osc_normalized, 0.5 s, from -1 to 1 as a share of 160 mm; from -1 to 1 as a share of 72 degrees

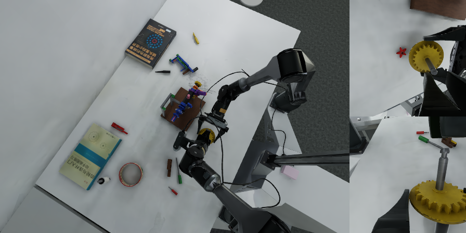R 254 54 46, -4 87 -48, 99 -1 -10, 80. L 262 98 122, -9 -48 -87, 5 -88 48, 26. Camera 321 237 876, 13 -22 -97, -87 -49 0

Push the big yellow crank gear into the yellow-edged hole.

[-0.005, 0.000, -0.009, -0.002, 0.003, 0.000, -0.45, -0.009, -0.078, -0.148, -0.003, -0.011, -0.001, 0.44]
